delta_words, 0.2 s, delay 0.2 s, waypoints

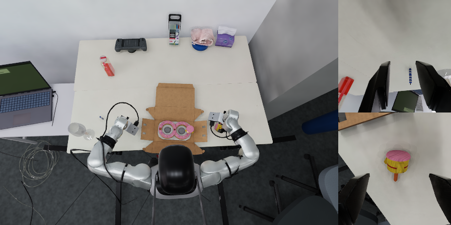R 290 936 230, -3 100 0, 32 1 95, 74. L -260 921 238, -25 94 24, -49 9 -87, 33. Camera 1016, 0 95 31, 100 0 0

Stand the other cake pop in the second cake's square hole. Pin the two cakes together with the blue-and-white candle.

R left 1 down 1 near 1 tipaway 0 open 1 L left 90 up 5 away 20 tipaway 5 cw 6 tipleft 15 open 1
